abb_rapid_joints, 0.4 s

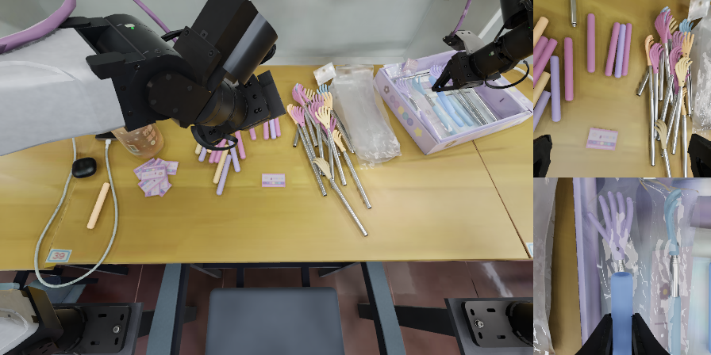R joints -1 125 106 -53 -13 -13, 496 -366 108, 30 23 -93, 28 -95 -14, 11. L joints -48 101 85 -40 -15 -62, 334 88 193, 55 -24 -80, 19 -90 39, 89. Camera 43 60 530, 45 -1 -89, -1 -100 1
T_ROB_R: MoveAbsJ [-0.7,125.0,105.7,-52.9,-13.4,-13.2], vmax, fine, tool0;
T_ROB_R: g_MoveTo 11.3;
T_ROB_L: MoveAbsJ [-48.1,101.2,85.0,-39.8,-14.5,-61.6], vmax, fine, tool0;
T_ROB_L: g_MoveTo 89.1;

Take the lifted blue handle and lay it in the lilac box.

T_ROB_R: MoveAbsJ [-5.6,131.1,104.6,-47.9,-4.8,-23.7], vmax, fine, tool0;
T_ROB_R: g_MoveTo 0.0;
T_ROB_L: MoveAbsJ [-48.0,100.4,84.9,-41.7,-15.9,-61.8], vmax, fine, tool0;
T_ROB_L: g_MoveTo 89.5;
